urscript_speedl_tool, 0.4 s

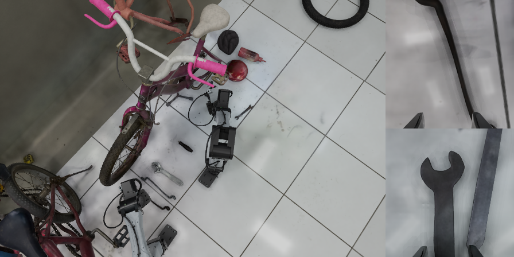R 92 1385 482, -21 82 53, 92 -1 38, 26. L -259 1301 -34, -4 100 6, 78 -1 62, 30. Camera 1420, -1 97 23, 100 1 0

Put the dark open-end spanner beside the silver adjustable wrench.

speedl(in_tool([0.003, -0.004, 0.020, 0.02, -0.02, -0.03]), a=5) # right
rq_move(190) # right
speedl(in_tool([0.000, 0.000, 0.000, 0.00, 0.00, 0.00]), a=5) # left
rq_move(177) # left
